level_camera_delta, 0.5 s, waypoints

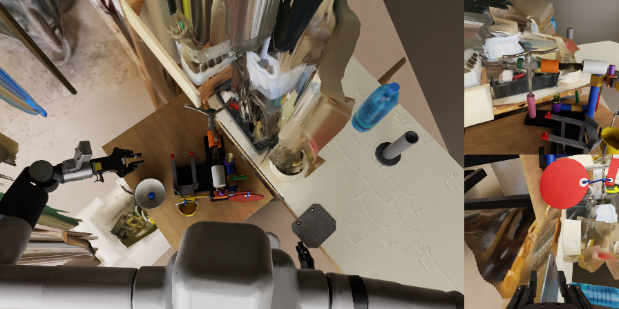R 234 1211 65, -27 28 92, 3 -95 30, 28. L -269 1082 321, 89 35 30, 31 0 -95, 17. Camera 1223, 1 95 30, 100 -1 0

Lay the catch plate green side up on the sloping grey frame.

R519508495500516488499 L499500500500500499501
